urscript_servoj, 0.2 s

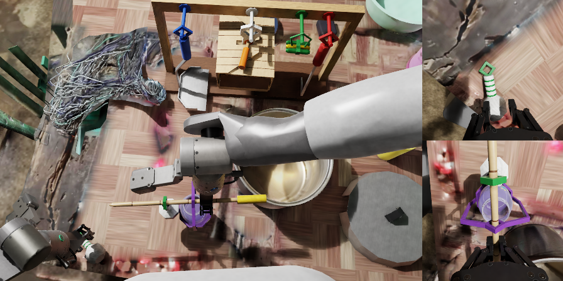R joints 99 5 -123 -97 91 57 7, 284 27 182, -7 2 -100, 100 2 -7, 9. L joints 4 80 45 -117 -141 -1 45, 216 320 63, 12 -7 -99, 72 -69 13, 29. Camera 127 20 967, 35 -1 -94, -2 -100 0
servoj([1.7224, 0.0811, -2.1444, -1.6950, 1.5891, 0.9871, 0.1279]) # right
rq_move(224) # right
servoj([0.0761, 1.4007, 0.7902, -2.0427, -2.4672, -0.0230, 0.7921]) # left
rq_move(152) # left

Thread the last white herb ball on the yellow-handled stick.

servoj([1.7944, 0.0836, -2.2082, -1.7342, 1.4585, 0.9129, 0.2334]) # right
rq_move(255) # right
servoj([0.0847, 1.4344, 0.7803, -1.9790, -2.5510, 0.0619, 0.7301]) # left
rq_move(150) # left
